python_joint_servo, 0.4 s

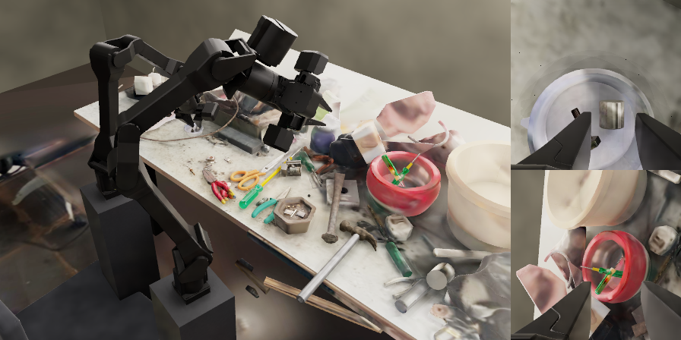R joints -20 65 97 -66 0 68, 267 -314 402, 78 -28 -56, -62 -17 -77, 24. L joints 20 101 59 -29 0 -16, 350 345 29, 31 11 -94, 57 -82 9, 22. Camera -316 -891 872, 48 65 -59, 81 -59 0
right.servo_j([-0.345, 1.136, 1.692, -1.157, -0.002, 1.195])
right.gripper.move(0.024)
left.servo_j([0.342, 1.763, 1.032, -0.500, -0.003, -0.277])
left.gripper.move(0.022)

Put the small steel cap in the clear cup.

right.gripper.move(0.025)
left.servo_j([0.341, 1.727, 1.081, -0.584, -0.003, -0.277])
left.gripper.move(0.048)
